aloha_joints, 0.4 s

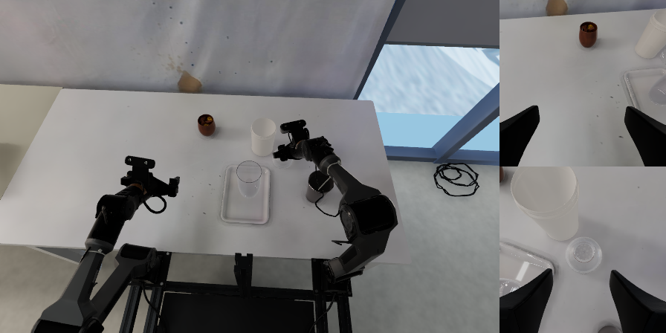R joints 22 95 -64 3 31 -2, 393 -155 150, 51 19 -84, 33 -94 -1, 66. L joints -6 40 -32 -6 39 5, 224 258 218, 72 -11 -69, -15 -99 0, 99. Camera -154 -34 964, 50 2 -87, 5 -100 0
[-0.097, 0.706, -0.567, -0.102, 0.684, 0.095, 1.00, 0.380, 1.662, -1.121, 0.060, 0.544, -0.036, 0.66]

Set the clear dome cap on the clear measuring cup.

[-0.095, 0.705, -0.566, -0.106, 0.684, 0.099, 1.00, 0.377, 1.764, -1.137, 0.070, 0.458, -0.050, 0.66]
